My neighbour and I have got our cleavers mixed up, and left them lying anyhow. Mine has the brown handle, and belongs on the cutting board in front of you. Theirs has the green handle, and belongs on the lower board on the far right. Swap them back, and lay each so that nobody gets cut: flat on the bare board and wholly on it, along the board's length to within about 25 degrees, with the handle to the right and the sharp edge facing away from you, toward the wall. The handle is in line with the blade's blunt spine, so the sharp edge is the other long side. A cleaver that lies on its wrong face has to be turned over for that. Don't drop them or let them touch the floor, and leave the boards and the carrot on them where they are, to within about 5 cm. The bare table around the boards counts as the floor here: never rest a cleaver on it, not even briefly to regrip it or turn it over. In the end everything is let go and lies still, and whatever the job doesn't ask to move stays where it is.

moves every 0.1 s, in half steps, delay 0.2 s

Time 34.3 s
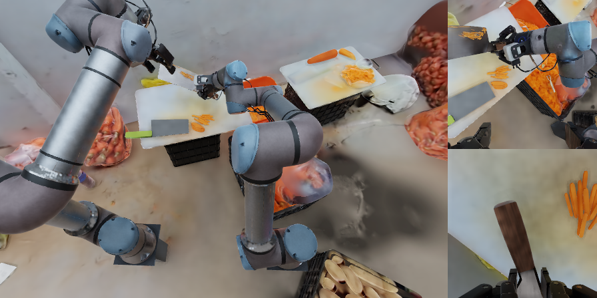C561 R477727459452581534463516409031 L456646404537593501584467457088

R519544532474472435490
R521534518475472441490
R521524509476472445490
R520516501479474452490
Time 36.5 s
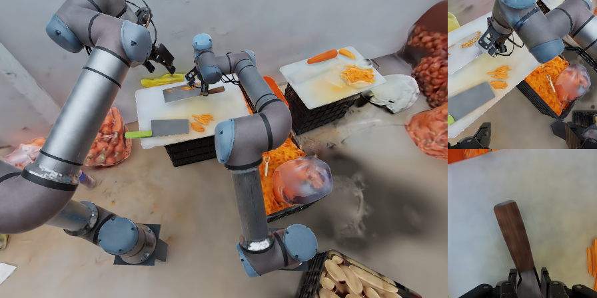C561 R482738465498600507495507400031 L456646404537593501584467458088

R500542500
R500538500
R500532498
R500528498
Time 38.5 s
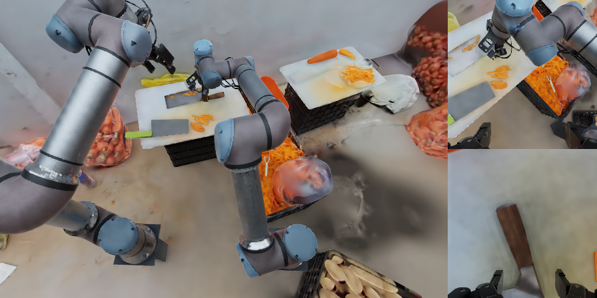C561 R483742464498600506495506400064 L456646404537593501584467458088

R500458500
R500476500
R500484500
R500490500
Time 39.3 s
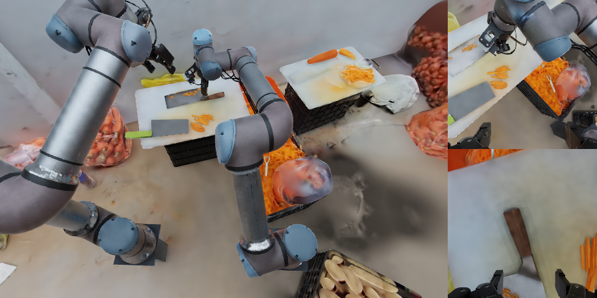C561 R483732464498600507495507400064 L456646404537593501584467458088

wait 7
L500502502
L497510506498494502500
L492522511495488503500
L487538516493478507500
L480556523490468509500
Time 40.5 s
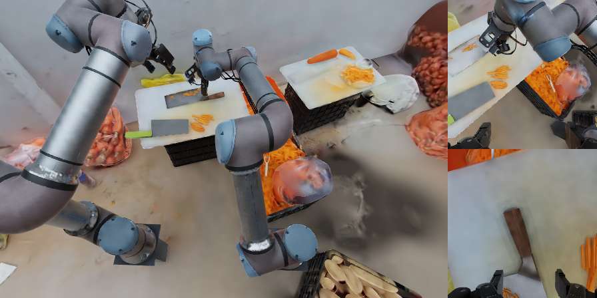C561 R483732464497600507495507400064 L456646404537593501584467458088

L473572528488458512500
L467586531486450514500
L460600534483442516500
L451614537481434517500
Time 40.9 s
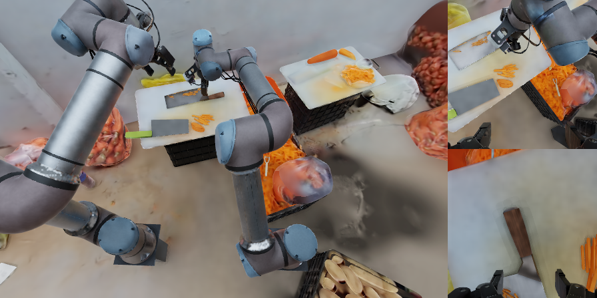C561 R483732464498600507495507400064 L453653407533594502591469472088

L446624536481426517500
L440634535481420519500
L434640534483414519500
L428646529482410521500
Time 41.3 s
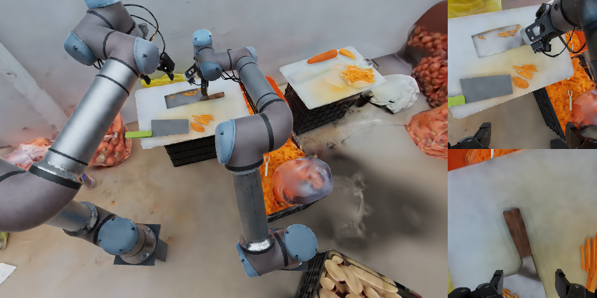C561 R483732464498600507495507400064 L448666411526597503597474501088

L423650526484406522500
L420652519486404522500
L415654514488402522500
L414652508492402523500
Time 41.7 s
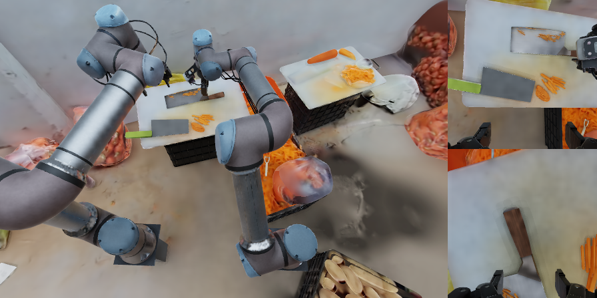C561 R483732464498600507495507400064 L439683415516599504591484539088

L411650502494402521500
L410646495496402522500
L409640489498404522500
L410634483501408520500
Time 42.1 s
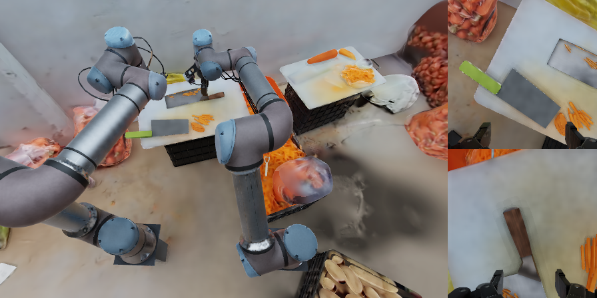C561 R483732464498600507495507400064 L429701416505600505569493572088

L412626480503412521500
L415618476505418519500
L419608473505422517500
L426596472508430515500
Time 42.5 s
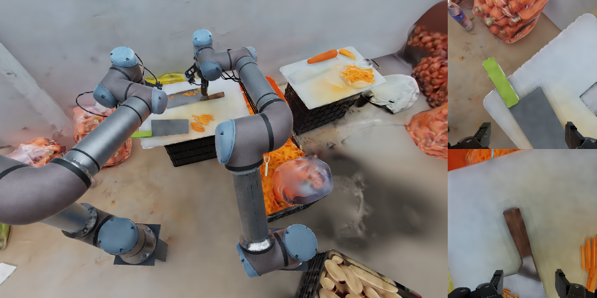C561 R483732464498600507495507400064 L418717414494600505537497593088

L432586473508436515500
L441574474508444513500
L449562475506454511500
L459548479505462509500
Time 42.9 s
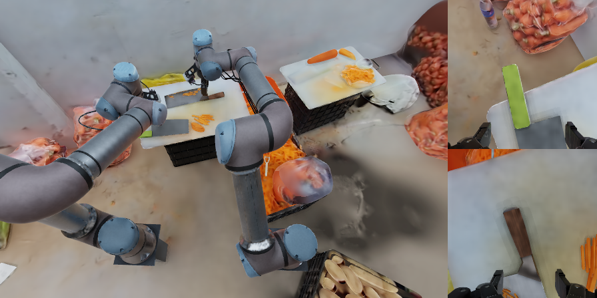C561 R483732464498600507495507400064 L410728411486599506509496599088

L470536485503474507500
L480524489501482504500
L487514494502490502500
L492510497
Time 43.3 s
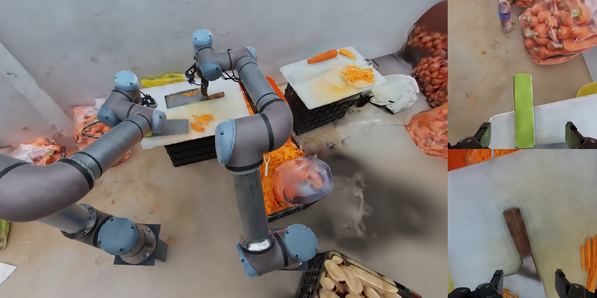C561 R483732464498600507495507400064 L406733409482598505496494600088

L494506497
L496504497
L498504498
hold
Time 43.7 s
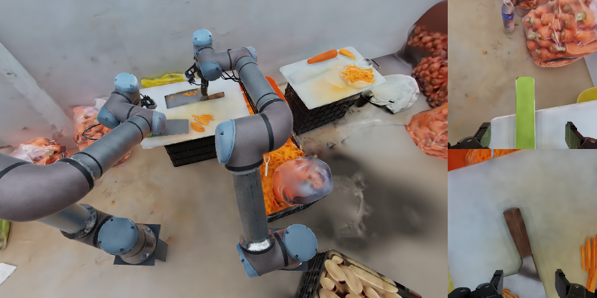C561 R483732464498600507495507400064 L405734409481598506492493599088

hold
hold
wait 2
L498510502500500500478
L496522501500500500478
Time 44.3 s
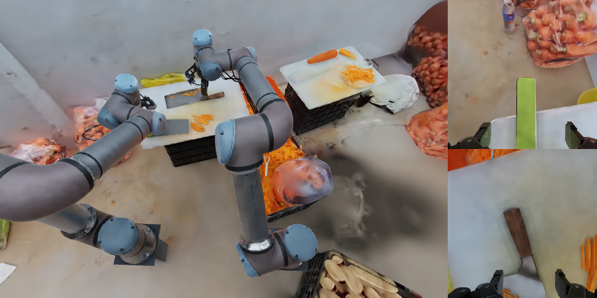C561 R483732464498600507495507400064 L404734408481598505492493599088

L494534501500500500478
L492540501
L490544500500500500488
L490546500
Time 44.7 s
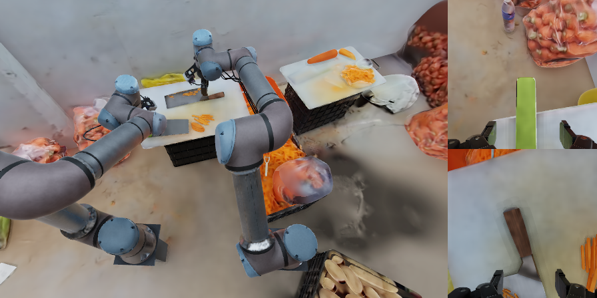C561 R483732464498600507495507400064 L404736408481598505492493599071

L488548500
L489546502
L489544502
L491540503
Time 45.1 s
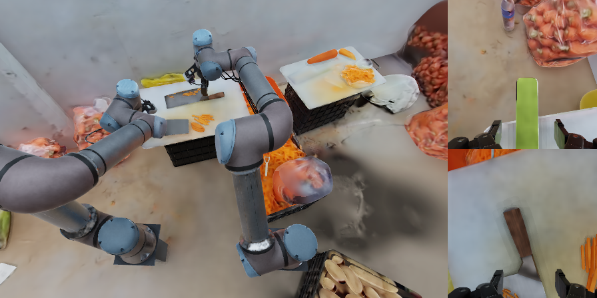C561 R483732464498600507495507400064 L403743409481598505492493599065

L492532501
L494526501
L496518501
L496512499
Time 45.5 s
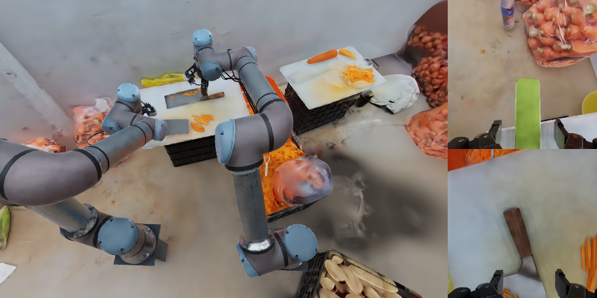C561 R483732464498600507495507400064 L402747409481598505492493599065

L498508500
L498504500
L498502500500500500460
L498502500500500500460
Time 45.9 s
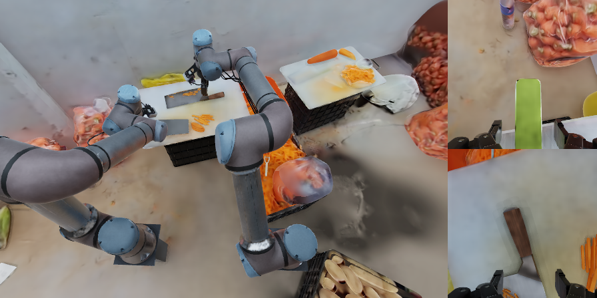C561 R483732464498600507495507400064 L402749409481598505492493599065

L500500500500500500460
hold
L500500500500500500460
L500500500500500500460
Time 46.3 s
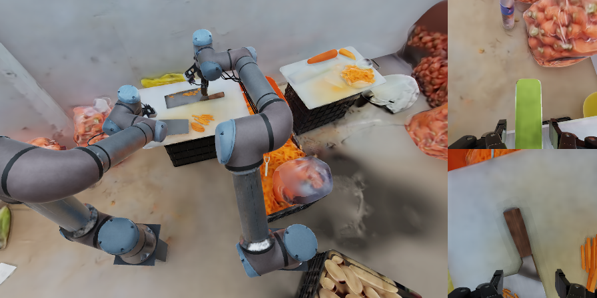C561 R483732464498600507495507400064 L401749409481598505492493599047

L500500500500500500467
L500500500500500500467
L500500500500500500467
hold
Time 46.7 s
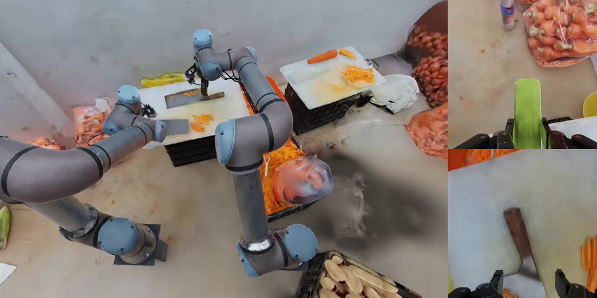C561 R483732464498600507495507400064 L401749409481598505492493599034

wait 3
L500498500
L500494500
L500486500
L500476500
L502458502
L504444503
L504422503
L506404501
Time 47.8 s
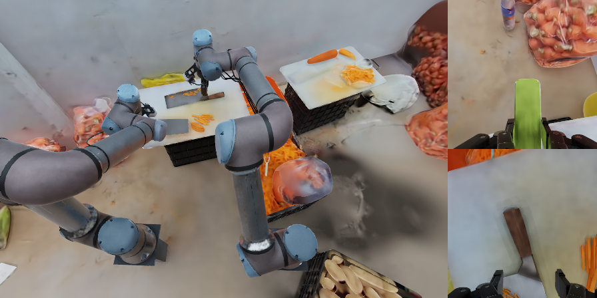C561 R483732464498600507495507400064 L401746408481598505492494599034

L506418503
L506440503
L504462503
L504478503
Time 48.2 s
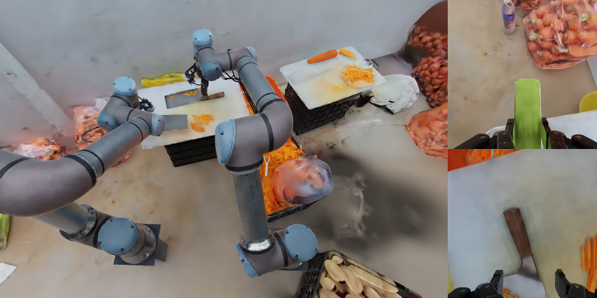C561 R483732464498600507495507400064 L402737408481598505492494599034

L502488502
L502492502
L502494502
hold
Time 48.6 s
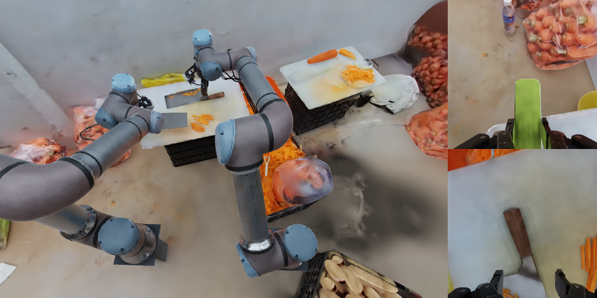C561 R483732464498600507495507400064 L402734408481598505492493599034

hold
hold
hold
hold
